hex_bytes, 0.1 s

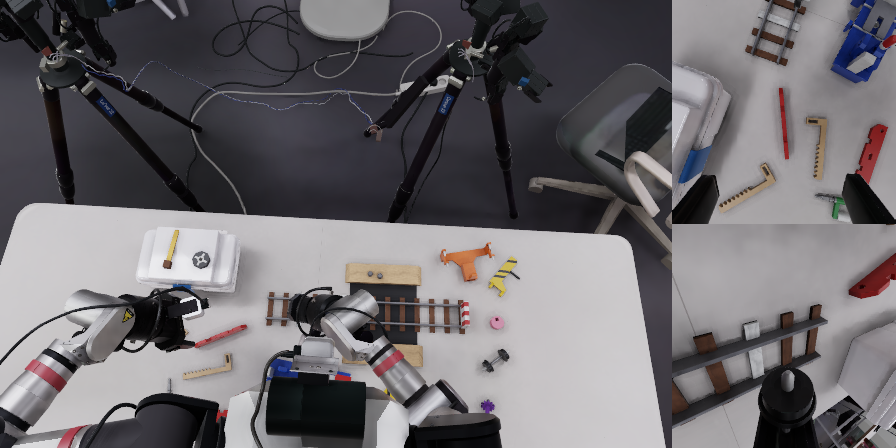R -99 1276 275, -50 83 26, -85 -53 4, 7. L -356 1145 208, 37 92 9, 28 -2 -96, 87. Camera 1358, -1 93 37, 100 1 0

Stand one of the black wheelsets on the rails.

7EF7FF81C7FE7F47E3FFF800800800800800800000
